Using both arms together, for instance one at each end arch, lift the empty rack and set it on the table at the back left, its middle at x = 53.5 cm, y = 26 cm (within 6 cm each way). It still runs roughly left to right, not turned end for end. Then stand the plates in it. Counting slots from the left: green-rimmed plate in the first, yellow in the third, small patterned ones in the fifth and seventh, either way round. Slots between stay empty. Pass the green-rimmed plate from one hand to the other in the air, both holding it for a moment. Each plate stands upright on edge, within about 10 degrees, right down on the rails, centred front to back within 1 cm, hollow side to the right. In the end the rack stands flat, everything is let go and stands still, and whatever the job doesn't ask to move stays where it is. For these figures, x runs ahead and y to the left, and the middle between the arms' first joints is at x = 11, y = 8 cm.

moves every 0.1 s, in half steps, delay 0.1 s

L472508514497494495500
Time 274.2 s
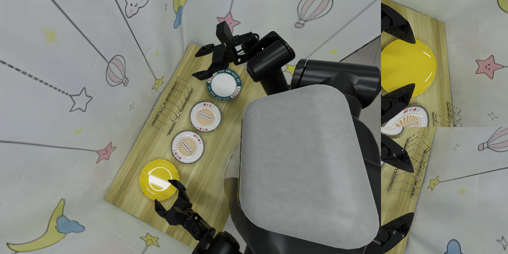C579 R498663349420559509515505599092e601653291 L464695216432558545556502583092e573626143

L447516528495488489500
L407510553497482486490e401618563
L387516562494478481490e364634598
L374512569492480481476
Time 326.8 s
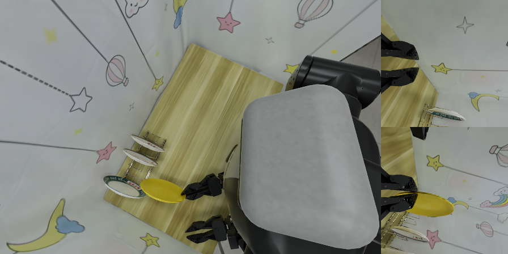C579 R488685208403493475477477595004e593655289 L495695167405519475474500597017e573623140

R478500493470518494497
R484502493480512494497
R490504500491506496497
R496500499
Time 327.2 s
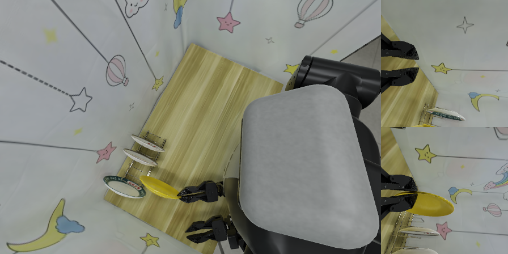C579 R484685207401493486486494599004e590655281 L495695167405519475474500597017e573623140

hold
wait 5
R480496511497500497497
R460494521497500495497
R450490532499502494497
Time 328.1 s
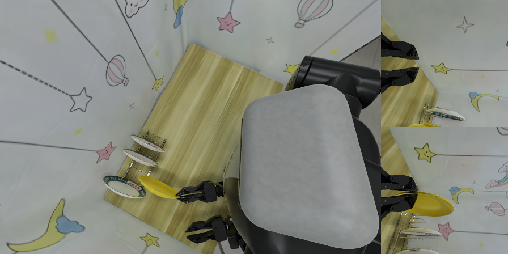C579 R482685208401495485486495599004e590655281 L495695167405519475474500597017e573623140

R448492534498502492497
R446488533496500493497e479506527
R445488531497500495497e473506526
R445486529497500497497
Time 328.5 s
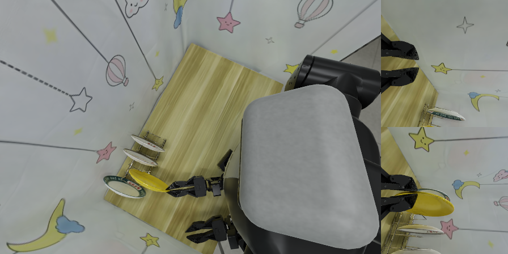C579 R469684215401502486486499599004e587656284 L495695167405519475474500597017e573623140

R446488526497500495497
R445488531497500495497
R443486531497500495497
R451498527497502495497e463502518
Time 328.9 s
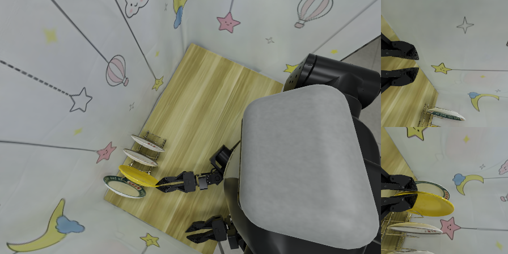C579 R459684220401507485485502599004e582657287 L495695167405519475474500597017e573623140

R456506522497502497497e461502517
R470518511
R479526505499500496497
R488516503
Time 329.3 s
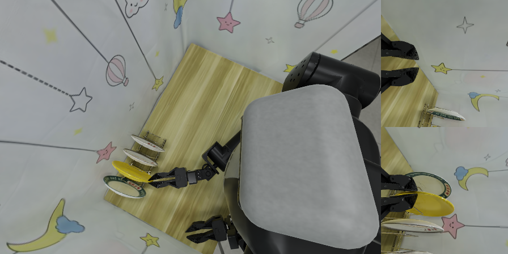C579 R452686223401509486486504599004e577657289 L495695167405519475474500597017e573623140

R495502503e489500507
R498502502500500500515e492500508
R500502502502500502515
R500504502502500500512
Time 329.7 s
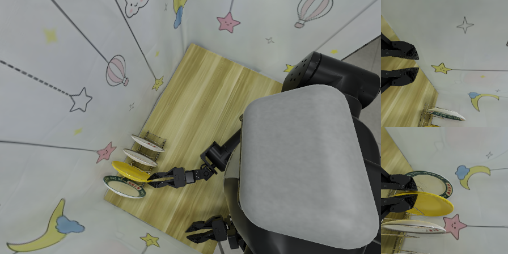C579 R451686223401509486486505599013e575657289 L495695167405519475474500597017e573623140

R500506502502500500505
R500504502
R502504502
hold
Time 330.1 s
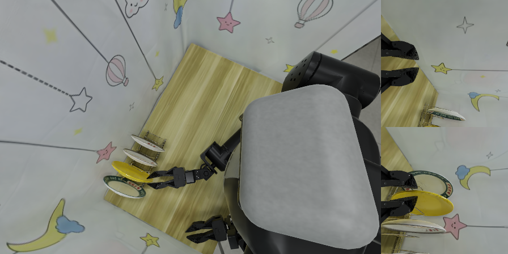C579 R451687223401509486486504599017e576657289 L495695167405519475474500597017e573623140

R502504502
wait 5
R528500506
R555496508
R583500525
R597498542
R579502542
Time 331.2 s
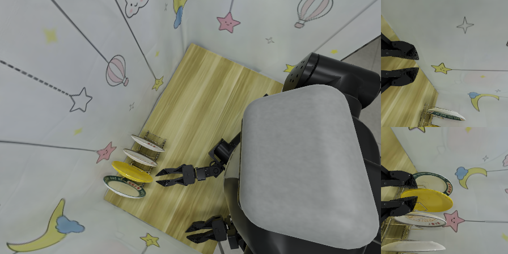C579 R466686229401509486486503599017e585656296 L495695167405519475474500597017e573623140

R558500530
R528496514
R509500504
hold
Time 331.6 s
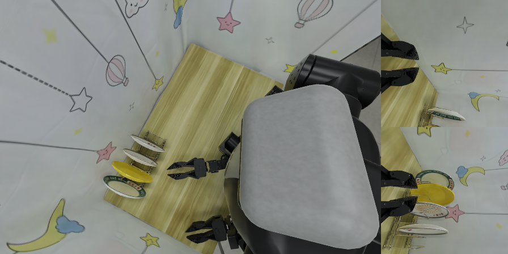C579 R473686233401509486486504599017e592654302 L495695167405519475474500597017e573623140

hold
hold
hold
hold
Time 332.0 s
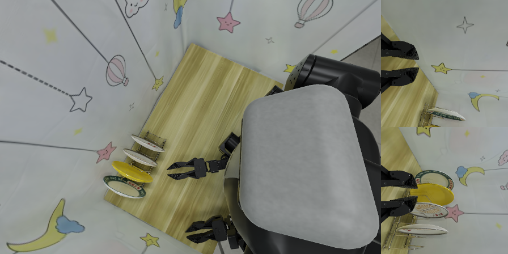C579 R473686233401509486486504599017e592654302 L495695167405519475474500597017e573623140

hold
hold
hold
hold
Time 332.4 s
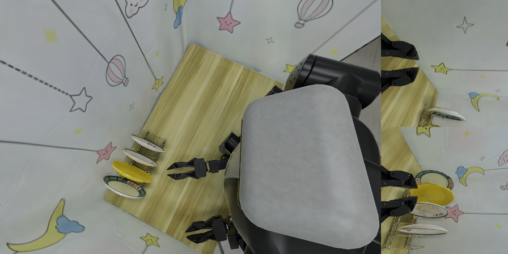C579 R473686233401509486486504599017e592654302 L495695167405519475474500597017e573623140

hold
hold
hold
hold
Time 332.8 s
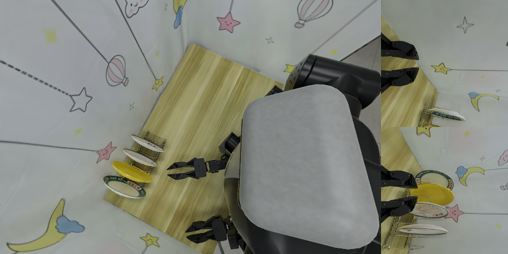C579 R473686233401509486486504599017e592654302 L495695167405519475474500597017e573623140

done
